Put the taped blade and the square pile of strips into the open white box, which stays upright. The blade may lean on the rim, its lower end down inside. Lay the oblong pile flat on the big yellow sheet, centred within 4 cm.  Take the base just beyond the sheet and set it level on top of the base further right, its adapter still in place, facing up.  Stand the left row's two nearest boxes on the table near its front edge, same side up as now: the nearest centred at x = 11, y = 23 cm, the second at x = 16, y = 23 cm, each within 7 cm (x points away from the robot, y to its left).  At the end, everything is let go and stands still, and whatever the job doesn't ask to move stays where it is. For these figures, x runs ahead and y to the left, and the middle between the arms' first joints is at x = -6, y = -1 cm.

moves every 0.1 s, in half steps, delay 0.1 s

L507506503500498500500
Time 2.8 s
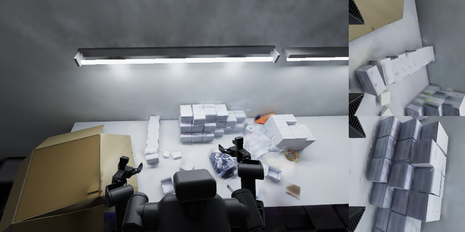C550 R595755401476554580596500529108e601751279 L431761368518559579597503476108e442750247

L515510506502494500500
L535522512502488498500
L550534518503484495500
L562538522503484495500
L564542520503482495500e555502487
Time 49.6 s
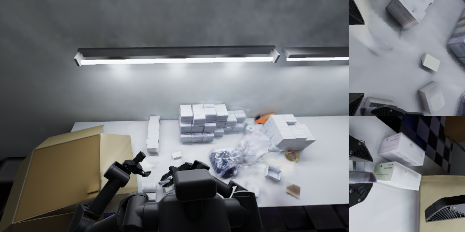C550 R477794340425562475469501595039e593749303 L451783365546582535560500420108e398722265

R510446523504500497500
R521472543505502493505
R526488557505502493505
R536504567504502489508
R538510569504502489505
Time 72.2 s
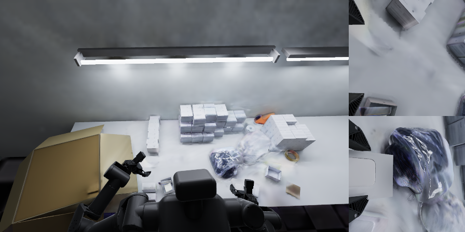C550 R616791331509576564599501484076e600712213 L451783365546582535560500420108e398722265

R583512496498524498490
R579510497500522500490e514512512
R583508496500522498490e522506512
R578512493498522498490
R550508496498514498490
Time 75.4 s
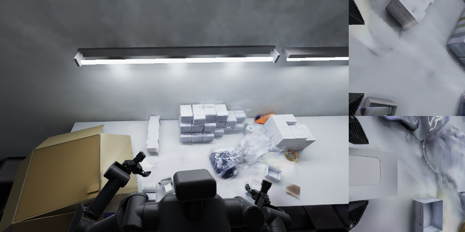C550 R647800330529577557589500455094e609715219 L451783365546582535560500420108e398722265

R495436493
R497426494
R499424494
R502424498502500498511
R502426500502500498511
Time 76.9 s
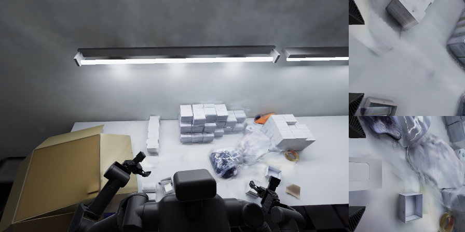C550 R646776328529577557589500454108e610704215 L451783365546582535560500420108e398722265

hold
hold
hold
hold
hold
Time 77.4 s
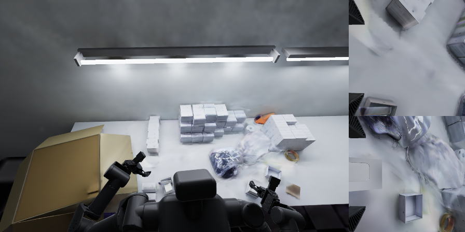C550 R646776328529577557589500454108e610704215 L451783365546582535560500420108e398722265

hold
hold
hold
hold
hold
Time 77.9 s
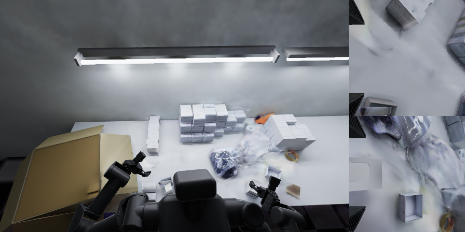C550 R646776328529577557589500454108e610704214 L451783365546582535560500420108e398722265

done
